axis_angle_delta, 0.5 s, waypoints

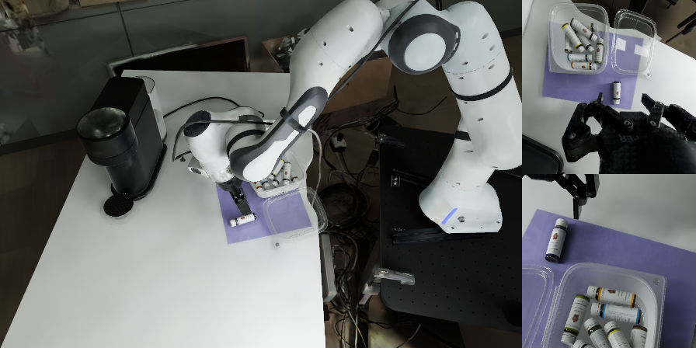R 573 102 108, -23 -14 -96, -52 86 0, 88. Camera 410 746 1014, 11 -63 -77, -99 -17 0

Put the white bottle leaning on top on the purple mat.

position: -0.1 0.0 -0.1; rotation: 0.83 0.48 0.28 0.1
